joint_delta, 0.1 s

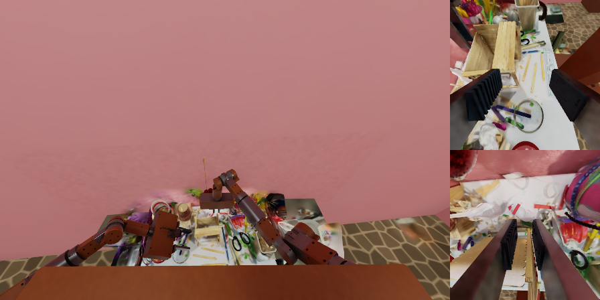R joints 136 -112 -118 -46 5 87 32, 461 40 97, 13 6 -99, 5 -100 -5, 18. L joints -85 -60 132 -122 -49 60 44, 299 160 148, 5 -73 -68, -100 -6 -1, 57. Torso joints 98. Base. Camera 55 1 879, 75 -1 -66, -1 -100 1

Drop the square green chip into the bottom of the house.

R504504494518509486502499 L488490504507500504497498 B500500500
